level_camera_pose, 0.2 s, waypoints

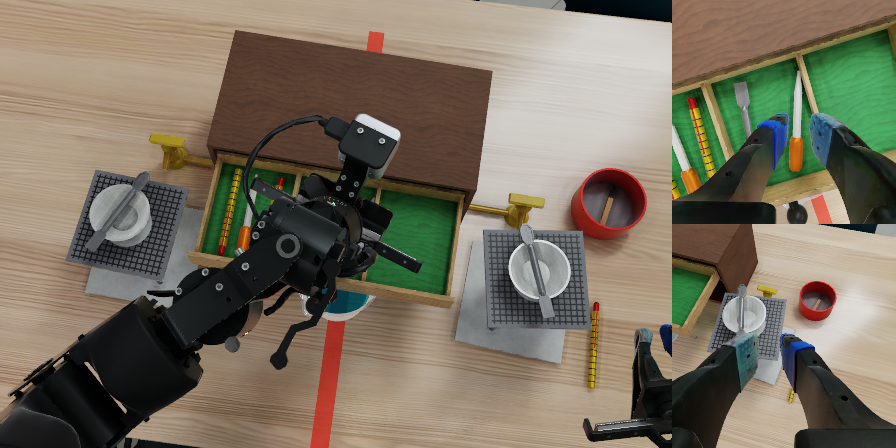R 261 648 119, -9 51 86, 99 0 11, 13. L 19 741 257, 24 87 44, 88 0 -47, 14. Camera 899, 0 95 31, 100 0 0
R565662280491551586599500511013 L505685314524587544588500453014

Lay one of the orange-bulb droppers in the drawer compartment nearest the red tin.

L505685314524587544588500452013
